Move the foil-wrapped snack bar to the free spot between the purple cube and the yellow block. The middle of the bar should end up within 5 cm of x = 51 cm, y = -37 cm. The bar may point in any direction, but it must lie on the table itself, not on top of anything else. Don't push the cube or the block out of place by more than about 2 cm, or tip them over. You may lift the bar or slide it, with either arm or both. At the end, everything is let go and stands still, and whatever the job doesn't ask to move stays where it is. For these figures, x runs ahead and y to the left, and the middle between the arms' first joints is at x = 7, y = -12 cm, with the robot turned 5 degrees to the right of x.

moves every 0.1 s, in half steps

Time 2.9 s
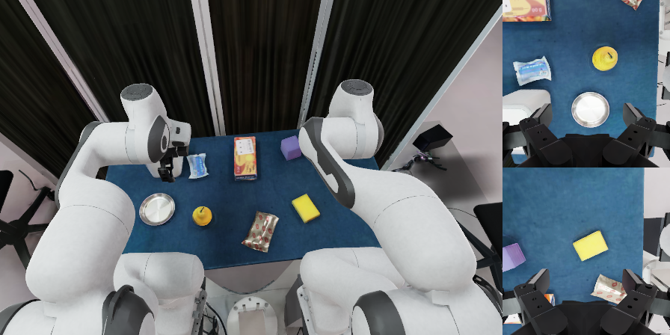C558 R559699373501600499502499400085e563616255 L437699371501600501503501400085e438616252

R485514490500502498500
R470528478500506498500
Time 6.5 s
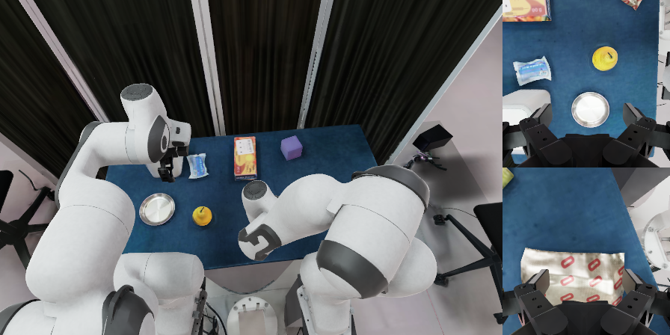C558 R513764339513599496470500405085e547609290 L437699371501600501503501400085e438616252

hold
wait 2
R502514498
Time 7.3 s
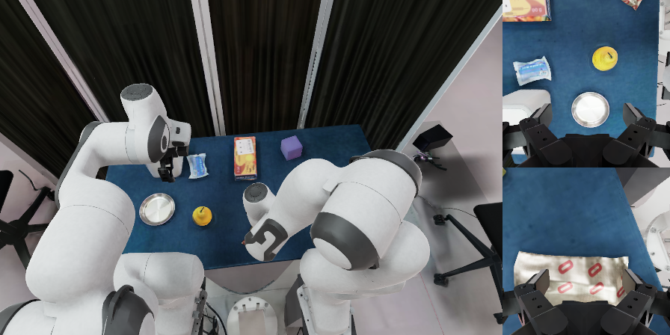C558 R514769339514599496470500405085e547609300 L437699371501600501503501400085e438616252

R498516500
R500516500
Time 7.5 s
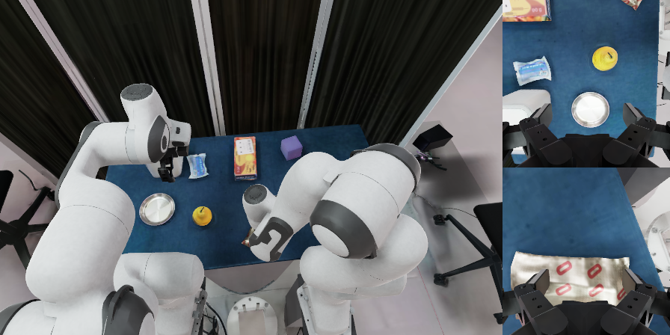C558 R513770339514599496470500405085e547610303 L437699371501600501503501400085e438616252

R500516502
R500514502
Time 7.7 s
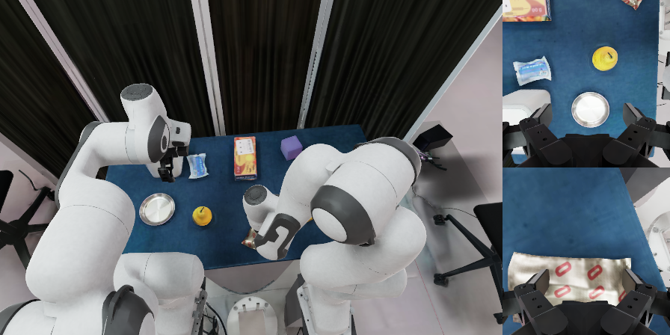C558 R514772339514599496470500405085e549611309 L437699371501600501503501400085e438616252

R500510502
R500506500
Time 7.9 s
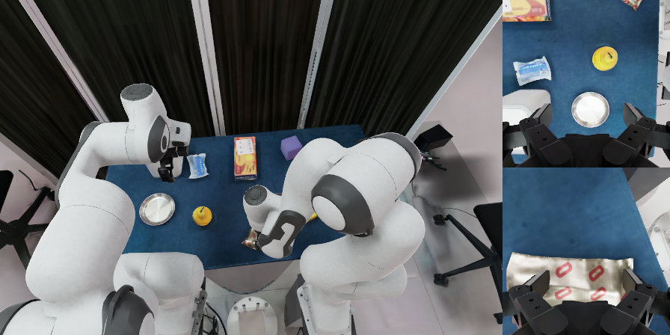C558 R514773339513599496470500405085e550611312 L437699371501600501503501400085e438616252

hold
hold
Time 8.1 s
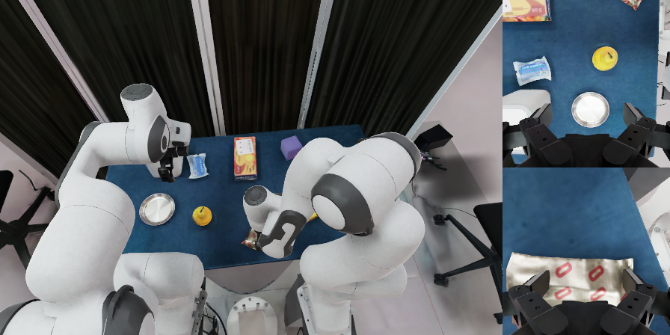C558 R514773339513599496470500405085e550611313 L437699371501600501503501400085e438616252

hold
hold
R499500512
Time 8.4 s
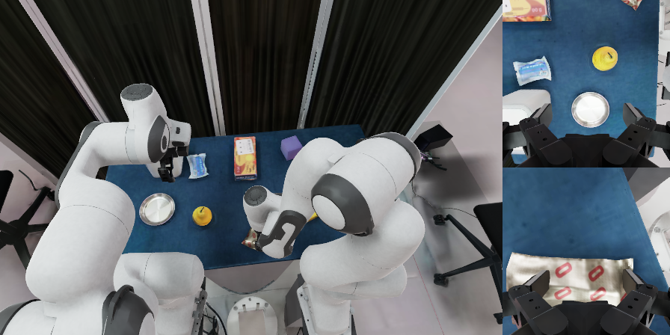C558 R513773339513599496470500405085e550611313 L437699371501600501503501400085e438616252

R499500524500502500500
R499500546
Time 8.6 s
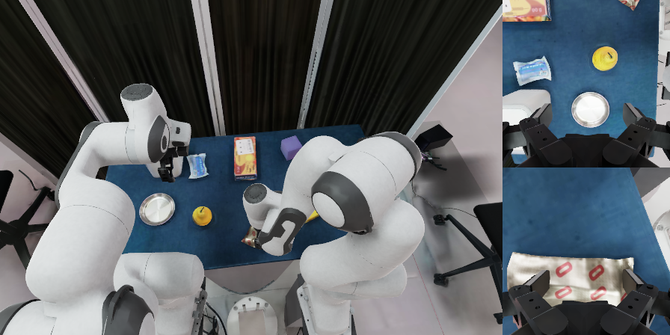C558 R513773343513599496469501405085e551612314 L437699371501600501503501400085e438616252

R502502557498504500500
R504502569498506500500
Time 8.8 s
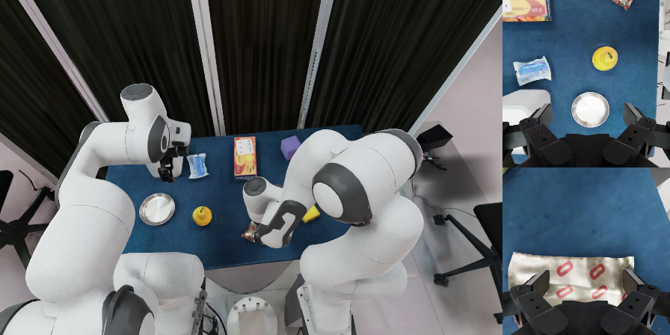C558 R513772349513599496467500406085e552613318 L437699371501600501503501400085e438616252

R506502573498506502500
R504502551
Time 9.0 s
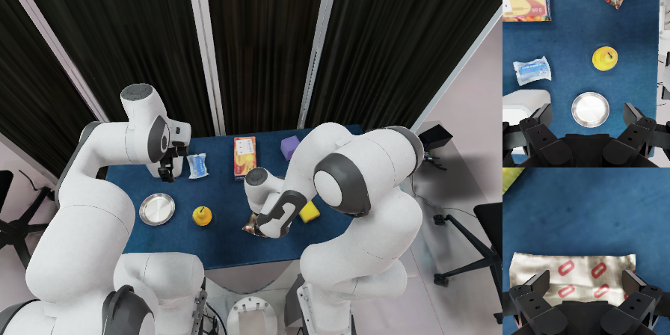C558 R514772354513599495465500406085e553614321 L437699371501600501503501400085e438616252

R506502549500506502500
R510502555502508502500
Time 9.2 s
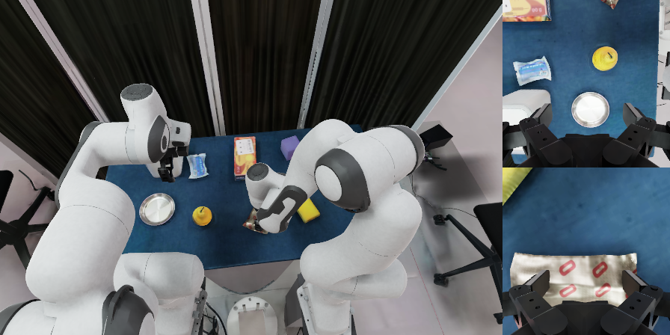C558 R514772360511599495463500407085e555615324 L437699371501600501503501400085e438616252

R510502553502508502500
R514506552500510502500
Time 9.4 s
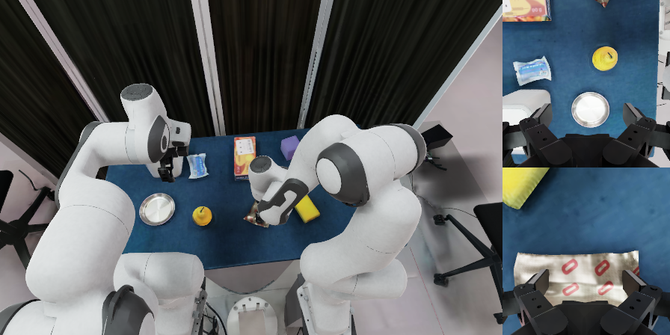C558 R515772366510599496461500408085e556616326 L437699371501600501503501400085e438616252

R518504552500514502500
R516502550502512502500
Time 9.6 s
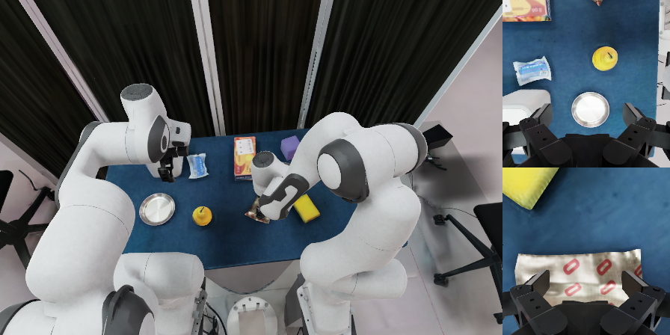C558 R517773372509600496455501411085e558617328 L437699371501600501503501400085e438616252

R521504549502514504500
R525504549501520506500
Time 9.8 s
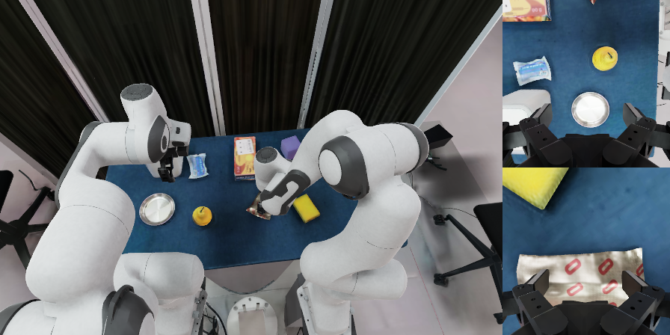C558 R518773376508600496450501414085e559617330 L437699371501600501503501400085e438616252

R525504547501516506500
R533504546502516504500
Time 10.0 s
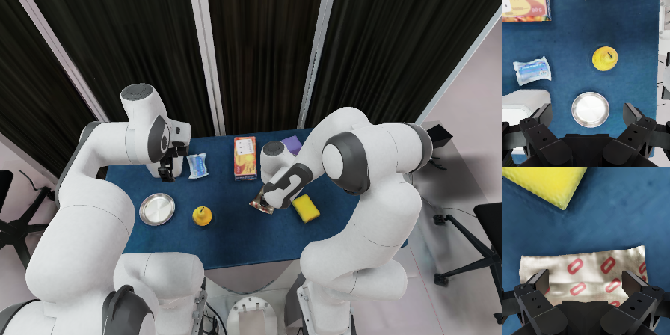C558 R522773382505600497444500417085e561618332 L437699371501600501503501400085e438616252

R533504542502524504500
R532502540502520504500
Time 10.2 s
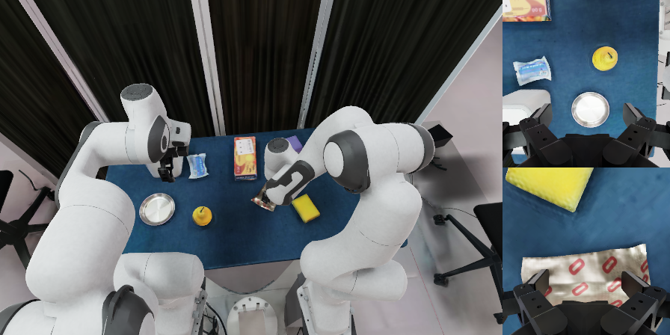C558 R525773386504600497437500422085e563619333 L437699371501600501503501400085e438616252

R540504539502520504500
R543506533502526504500
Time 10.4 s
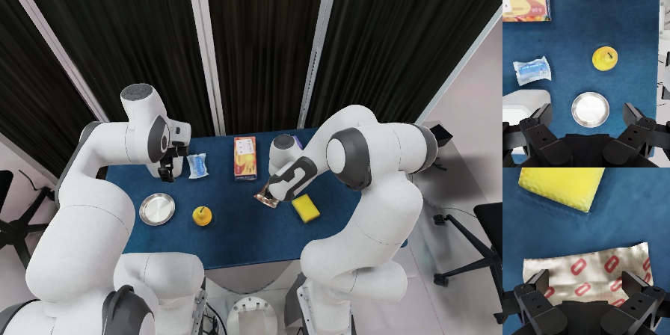C558 R528773390502600498431500427085e564619334 L437699371501600501503501400085e438616252

R541502531502520502500
R545504529502520502500
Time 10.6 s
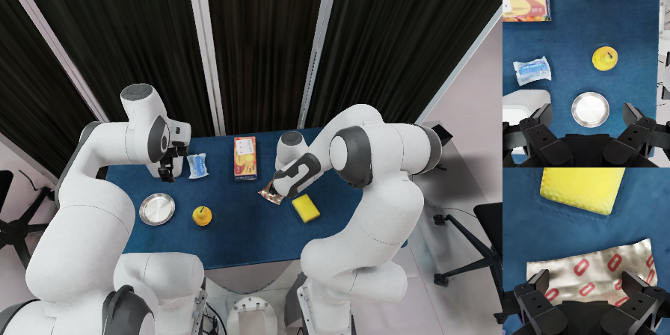C558 R533773393501600499427500432085e566620334 L437699371501600501503501400085e438616252

R545504525502524502500
R543502525502520502500
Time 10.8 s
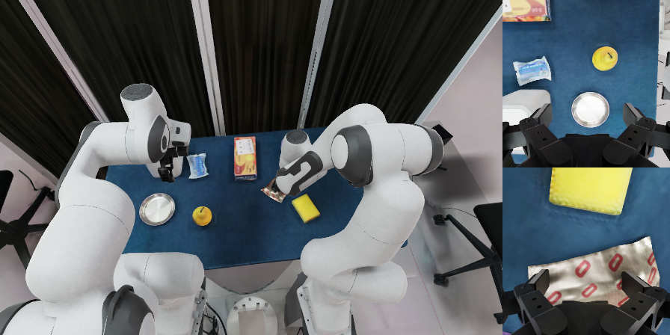C558 R538773396500600499420500440085e567620334 L437699371501600501503501400085e438616252

R542504519502516502500
R531504512500516500500
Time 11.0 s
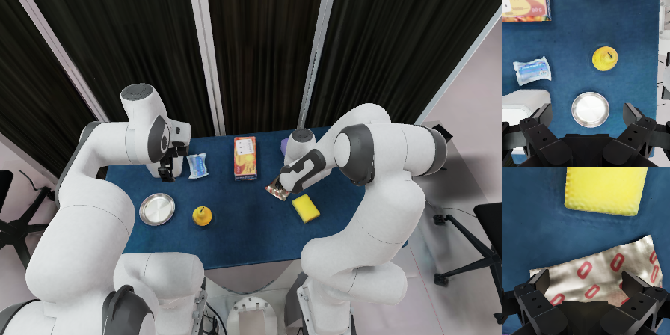C558 R541773398500600500417500445085e569620335 L437699371501600501503501400085e438616252

R535502514500516500500
R533502514500512500500
